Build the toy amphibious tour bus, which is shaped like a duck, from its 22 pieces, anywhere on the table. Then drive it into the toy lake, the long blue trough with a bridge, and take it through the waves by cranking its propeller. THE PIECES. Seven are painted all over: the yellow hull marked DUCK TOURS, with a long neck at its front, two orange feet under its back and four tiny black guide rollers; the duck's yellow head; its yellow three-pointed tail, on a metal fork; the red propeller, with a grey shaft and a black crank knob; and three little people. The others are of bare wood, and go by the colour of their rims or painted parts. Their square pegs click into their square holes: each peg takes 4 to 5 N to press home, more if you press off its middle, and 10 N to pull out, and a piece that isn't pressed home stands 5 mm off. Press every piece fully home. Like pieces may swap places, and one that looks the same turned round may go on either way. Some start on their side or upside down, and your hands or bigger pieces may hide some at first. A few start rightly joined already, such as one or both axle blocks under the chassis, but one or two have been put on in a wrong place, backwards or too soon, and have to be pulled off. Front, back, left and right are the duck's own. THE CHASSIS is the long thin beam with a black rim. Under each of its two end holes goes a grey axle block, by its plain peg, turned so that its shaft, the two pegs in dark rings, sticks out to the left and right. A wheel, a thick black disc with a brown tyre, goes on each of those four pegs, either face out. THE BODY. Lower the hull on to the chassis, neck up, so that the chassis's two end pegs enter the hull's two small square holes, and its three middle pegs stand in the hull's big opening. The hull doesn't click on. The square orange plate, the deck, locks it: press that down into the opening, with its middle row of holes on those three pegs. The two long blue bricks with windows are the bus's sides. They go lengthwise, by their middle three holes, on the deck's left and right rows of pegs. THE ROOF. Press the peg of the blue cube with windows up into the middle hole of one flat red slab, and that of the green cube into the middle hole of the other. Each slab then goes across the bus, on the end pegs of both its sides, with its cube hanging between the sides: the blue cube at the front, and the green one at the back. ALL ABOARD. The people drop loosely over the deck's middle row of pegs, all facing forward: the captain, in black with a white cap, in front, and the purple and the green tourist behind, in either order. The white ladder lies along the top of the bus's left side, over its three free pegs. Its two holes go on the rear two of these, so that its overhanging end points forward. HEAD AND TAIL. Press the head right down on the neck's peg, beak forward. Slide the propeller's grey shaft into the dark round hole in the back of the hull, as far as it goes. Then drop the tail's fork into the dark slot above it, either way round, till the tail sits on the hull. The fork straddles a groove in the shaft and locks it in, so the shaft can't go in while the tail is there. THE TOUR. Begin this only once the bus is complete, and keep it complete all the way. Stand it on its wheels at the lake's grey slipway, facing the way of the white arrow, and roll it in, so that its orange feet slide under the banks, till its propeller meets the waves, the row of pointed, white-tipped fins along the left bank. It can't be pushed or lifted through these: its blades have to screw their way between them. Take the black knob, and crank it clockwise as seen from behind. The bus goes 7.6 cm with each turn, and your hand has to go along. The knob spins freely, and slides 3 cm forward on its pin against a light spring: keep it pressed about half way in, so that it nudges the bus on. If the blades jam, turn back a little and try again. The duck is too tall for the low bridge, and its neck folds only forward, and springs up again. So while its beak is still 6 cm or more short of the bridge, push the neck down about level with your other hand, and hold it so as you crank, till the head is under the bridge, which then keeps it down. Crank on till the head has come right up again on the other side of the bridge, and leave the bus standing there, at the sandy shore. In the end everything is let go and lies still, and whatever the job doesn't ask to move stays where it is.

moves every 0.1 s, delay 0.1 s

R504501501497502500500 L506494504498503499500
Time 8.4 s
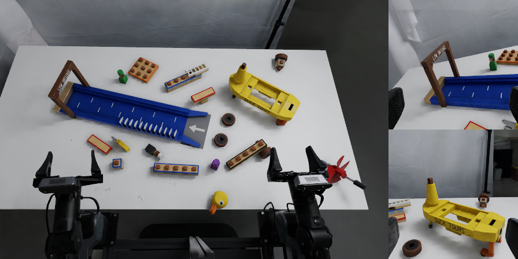C568 R575656300494506600600505506100 L419658299482509598595526515100

R508503502494504500500 L511489507496506497500
R513504503489507501500 L520481514493511495490
R516504503486509501500 L527475519491514494490
R514502503488507500500 L523479516492512495495
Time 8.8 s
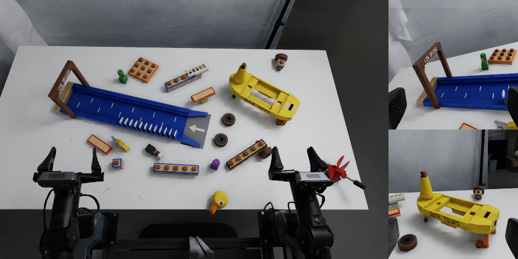C568 R577657300499514599600506500100 L423655301490515598597524507093

R514503502488507500500 L525481518492512495493
R515504502488508501500 L528483521491512495493
R516504501488508501500 L530482522491513495500
R516504501487508502500 L533483523491512495492
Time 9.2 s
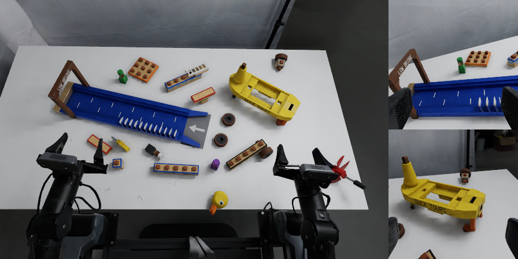C568 R582659301507528596599506491100 L431649308504524597598520491084

R517503500487508502500 L535486524490512495492
R517503500487509503500 L537487525490512495500
R512502500491506502500 L526491517493508498500
R512502499491506502500 L527493516493508498493
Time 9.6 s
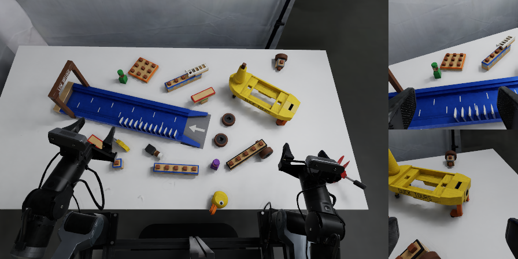C568 R586660301515541590598507481100 L441644315519534592596513476077

R514503498490506502500 L532495518492509498493
R516503498489508503500 L538494521492511498500
R513502499491506502500 L530495516494508498500
R512502498491505503500 L532497514494508498493
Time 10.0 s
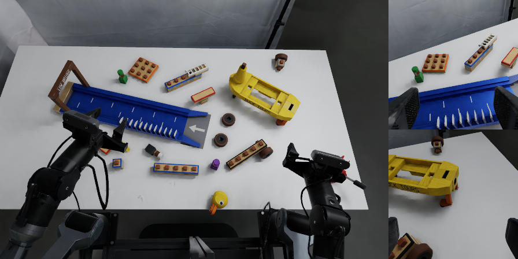C568 R590661300519550584596507474100 L449643320527540588594510467070

R513503497490506504500 L536499514493509498493
R514503497489506505500 L542500517491510498500
R510502498492504504500 L532500513493507498500
R510502498492504504500 L534502511494507499494
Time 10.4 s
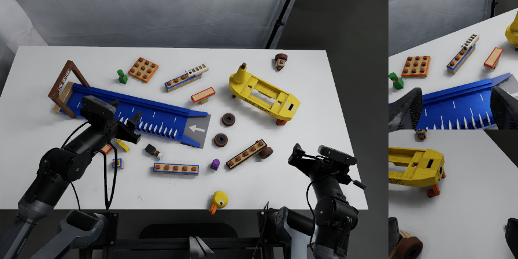C568 R595662299524561575593507465100 L461643326536548580590506456064

R511502497491505505500 L538505510493508499494
R513503496490507506500 L544505511492509499500
R510502497492505504500 L533504509494507499500
R510502496493505504500 L534505506494507499500
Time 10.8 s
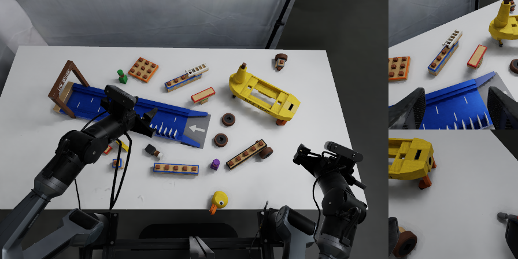C568 R598663298524570568591509459100 L472646330542554573586502449059

R512502495492506504500 L538507505494508499500
R513502494492506505500 L545509506493509500500
R509501496494504503500 L535508504495507500500
R507501497495503503500 L535509502495506500495
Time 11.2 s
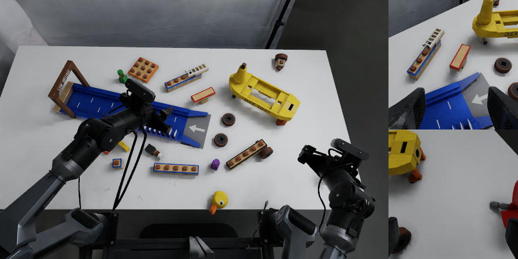C568 R601664296525576560587509452100 L484649333548559566581499442059

R506500498496502502500 L538510500494507500495
R506500497496503503500 L544512500493508500500
R505500498497502502500 L533510500494506500500
R503499499 L534511498494506500500
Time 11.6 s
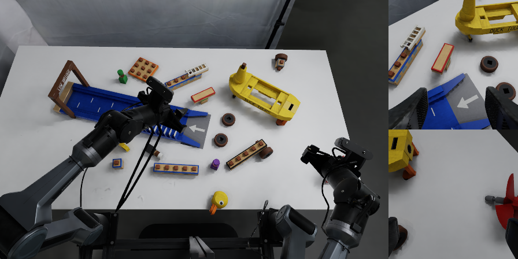C568 R603665296524579556585510449100 L495653334551563558577497436054

R502499500 L537513496494506500500
R502498501 L543515495494507500500
R502498501 L533512495495505500500
R501498501 L533513493495505500500
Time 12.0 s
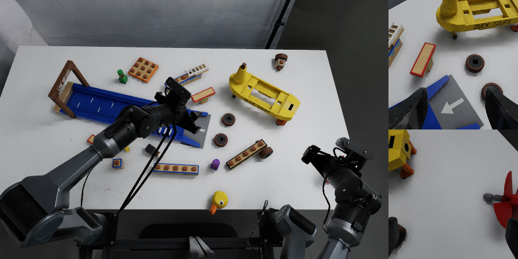C568 R603665295524580555585510448100 L505658334554567551572494431054

L536515492494506500500
L541518490493507500500
L532514491494505500500
L531515489495505500500
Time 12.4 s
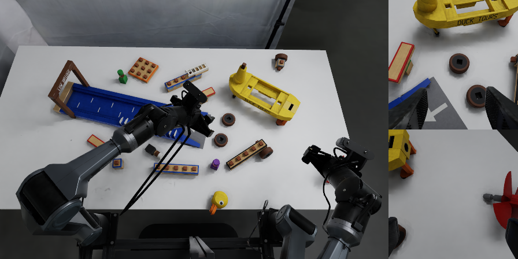C568 R603665295524580555585510448100 L515663332556570545569491428054

L534516488495506501500
L539519486495507501500
L530515488495505501500
L529516486495505501500
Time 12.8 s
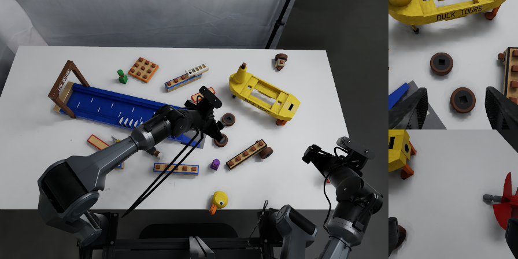C568 R603664295524580555585510448100 L524669330557573538564489424054

L531518484495505501500
L536522481494506501500
L528517484495504500500
L527517483495504501500
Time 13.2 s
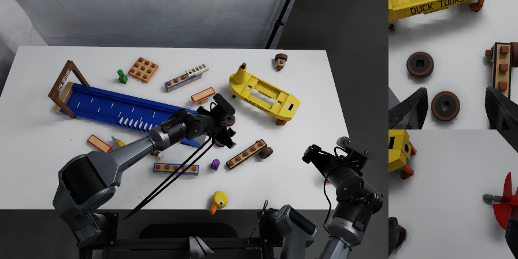C568 R603664295524580555585510448100 L534677325557576530559487421054

L528518481495505501500
L532521478494506501500
L525517482495505501500
L522516482496504501500
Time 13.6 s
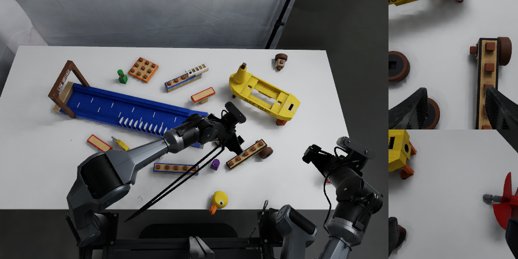C568 R603664295524580555585510448100 L543684320557579523556484419054

L519514484497504501500
L519513484497504500500
L517511485497503500500
L515509486497503500500
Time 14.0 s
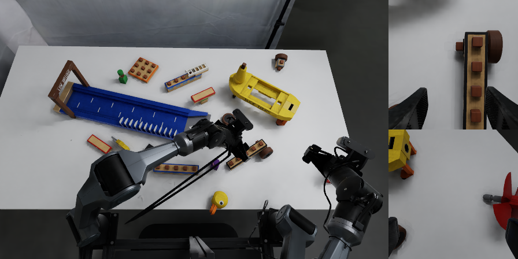C568 R603664295524580555585510448100 L548689317557580519553482417054

L512504490
L510503491
L509503491498502500500
L509504490
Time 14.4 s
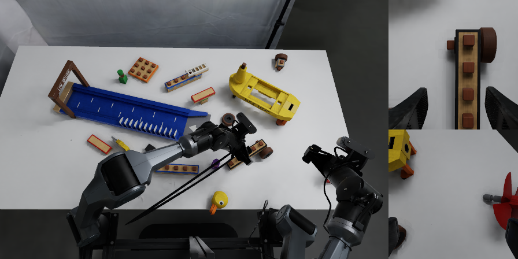C568 R603664295524580555585510448100 L550692315556581517551481416054

L510504490
L509505490498502500500
L509503491
L507501493
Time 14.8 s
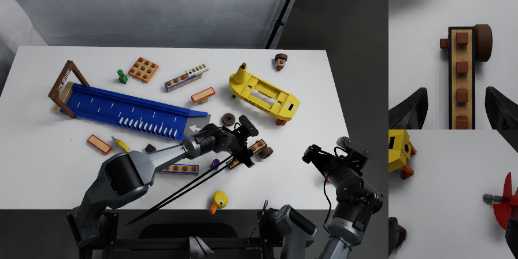C568 R603664295524580555585510448100 L552694313556581515550481416054

L506499494
L505499495
L504499495
L504499495
L504499495
L504499495
L504499495
L504499495
L504499495
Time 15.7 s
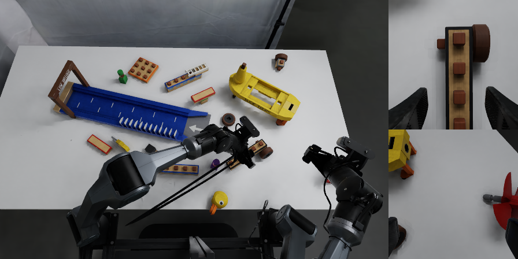C568 R603664295524580555585510448100 L553694312556581514550481416054

L502499497
hold
hold
hold
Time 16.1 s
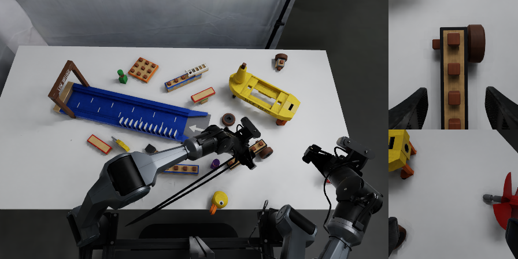C568 R603664295524580555585510448100 L553694311556581514549480415054

L503503502
L506506503
L510511504
L513515505500499499500
L513517504
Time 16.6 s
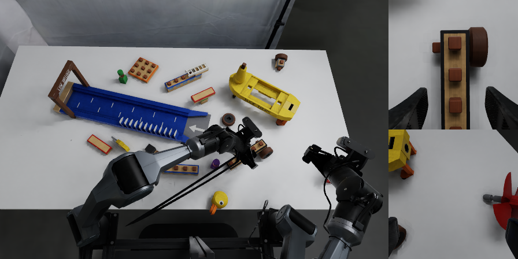C568 R603664295524580555585510448100 L555696312557581514549480415054

L514516503
L513512504
L512507504
L509504504
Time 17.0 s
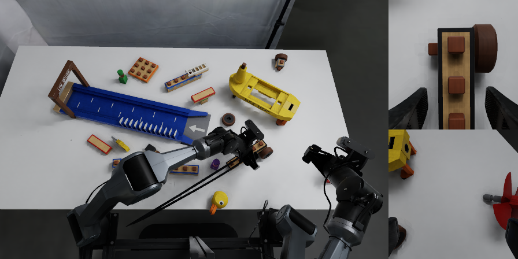C568 R603664295524580555585510448100 L558702313556582513550480416054

L507502503
L505499503
L504498502
L504497502
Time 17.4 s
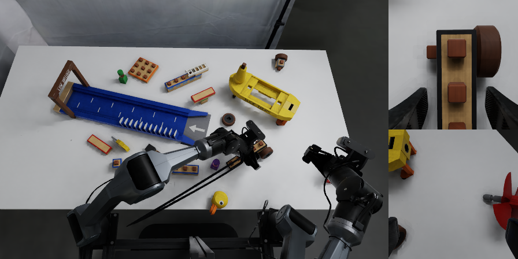C568 R603664295524580555585510448100 L560704313556582513550479416054

L503497502
L503497502
L503497503
L503497503501499498460
L503498503501499498460
L503498502501499498461
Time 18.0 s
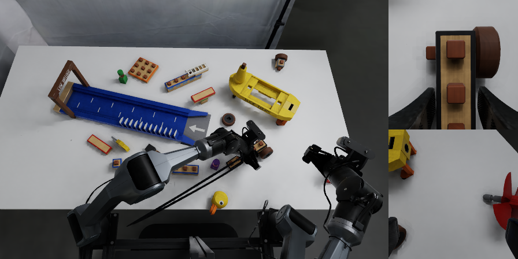C568 R603664295524580555585510448100 L560704313556582513550479416036

L503498503501500499470
L502497503501500499470
L502497502501499499470
L501493502
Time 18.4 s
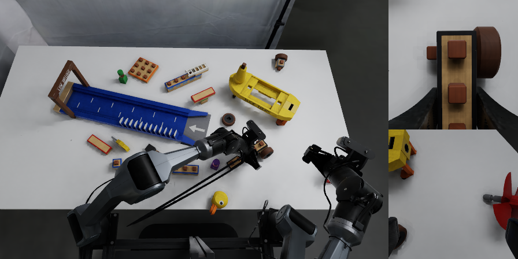C568 R603664295524580555585510448100 L560704313556582513550479416031

L501488502
L501479502
L501470502
L501469502502501498490
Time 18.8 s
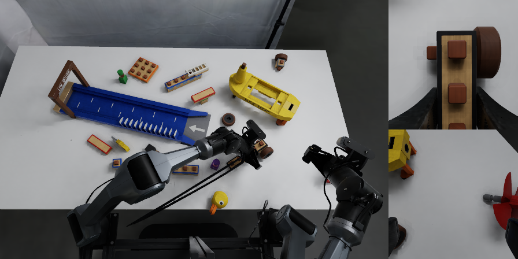C568 R603664295524580555585510448100 L560703313555583512551478417031

L501471502503501497490
L501479503503500498490
L501485503502500498490
L501488503
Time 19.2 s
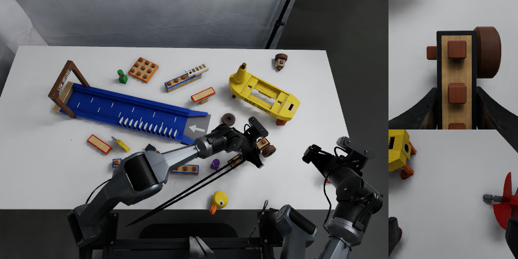C568 R603664295524580555585510448100 L560698313556582512550478416031

L501489503
L501489503
L501489503502500498490
L501489503502500498490
L501489503
L501489503
L501489503502500498490
L501490503
L501492503
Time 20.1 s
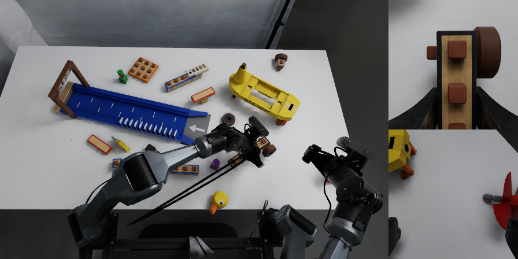C568 R603664295524580555585510448100 L560697313556582512550479416031

L501496502
L500498502
L500498502
L500498502
L500498502
L500498502
L500499502
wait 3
R498500503498496499500 L495491507501498499490
R497500506497493498500 L491482513502497498490
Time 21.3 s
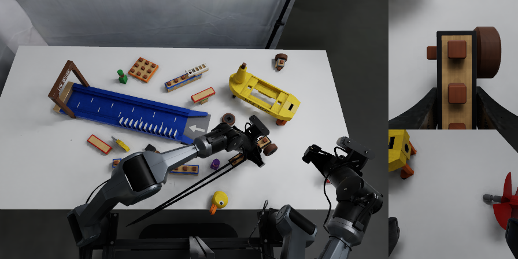C568 R603664296524580555585510448100 L561695313557581513550479416031

R495500508496489496500 L485473518502495497490
R494500509495487496500 L480470522502494497490
R495500509495487496500 L478475521501494498490
R495501510495486496495 L476477520500494498490
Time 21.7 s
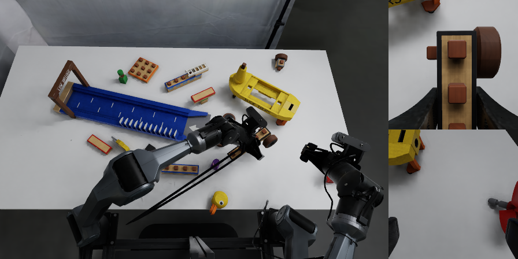C568 R601664298520582554591505458100 L557685319560578518552480417031

R494501510495485495495 L473478518500494499490
R493501510495485495500 L471477518500494499490
R492501510495485496500 L469476517500494498490
R492502510494485496500 L468476517500493498490
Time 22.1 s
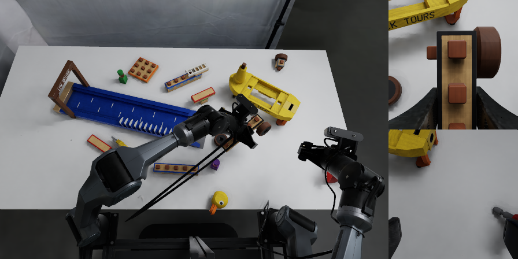C568 R600664302515584553597499474095 L549675325561576524556480420031

R492502510494485495500 L467477516500493499490
R491502510495485495495 L466478513500493499490
R491503510495485495495 L465479512500493499490
R491503510495485496500 L464481512500493499490
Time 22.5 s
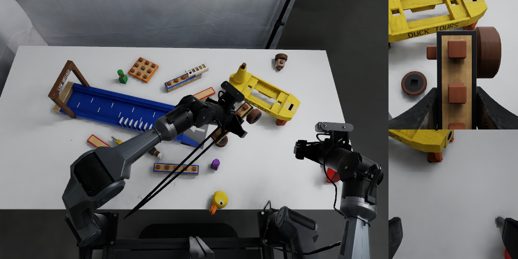C568 R597665306510586550599493491092 L539666330561574529561480424031

R491503510495484496500 L463482511499493499490
R491502510496484495500 L461483509499493499490
R490503510496484495500 L461484508499493499490
R489503510496485496495 L461485505499493499490
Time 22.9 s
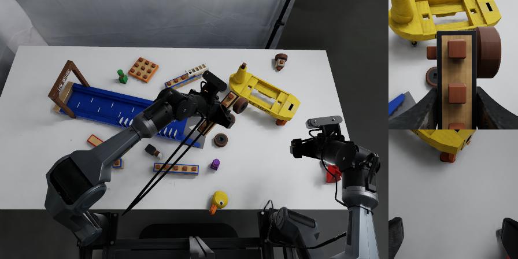C568 R594666310506588547599489509091 L527657334560572535567480429031

R490503510496485496495 L460486503499493499490
R490503509496485496500 L460487502499493499490
R489504509496484495500 L460489500499492499490
R488504509496484495500 L459491498499492499490
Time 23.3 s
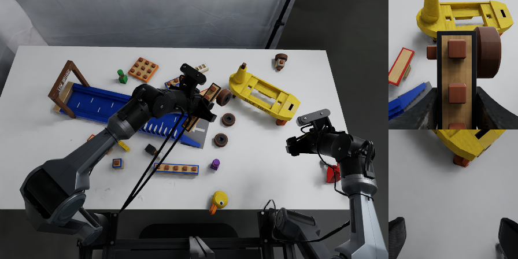C568 R590667314501590543595486527086 L513650335557571541572479434031

R488504509496484495500 L459492497499492499490
R488504508496484496495 L457494495499492500490
R488505508496484496495 L457495494498492500490
R488505508496484496500 L458497492498492500490
